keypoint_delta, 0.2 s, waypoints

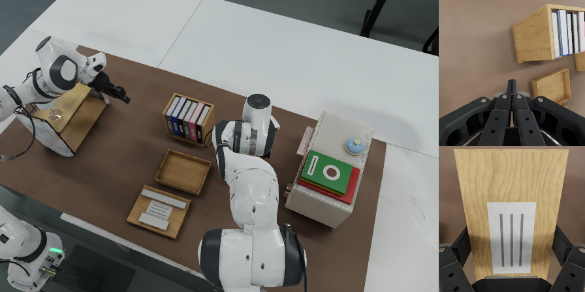R 116 1089 581, 0 100 0, 96 0 -27, 84. L -364 988 781, 54 84 1, 75 -48 -46, 1. Camera 1189, 0 87 50, 100 0 0

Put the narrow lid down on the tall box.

R501498500496500501505500499 L500500500504498498497502502
